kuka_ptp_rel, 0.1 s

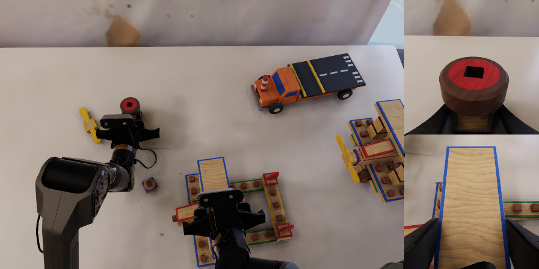R joints 78 100 -55 -65 48 113, 238 11 112, 73 11 -67, 14 -99 0, 63. L joints -11 130 -52 -12 -59 2, 515 239 38, 97 0 -26, 0 -100 -1, 31. Camera 10 47 845, 48 0 -88, -1 -100 0

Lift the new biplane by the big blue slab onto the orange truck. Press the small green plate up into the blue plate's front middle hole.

R: PTP_REL {A1 -0.03, A2 -0.58, A3 -0.51, A4 0.86, A5 0.47, A6 -1.31}
R: GRIP(22.6)
L: GRIP(0.0)
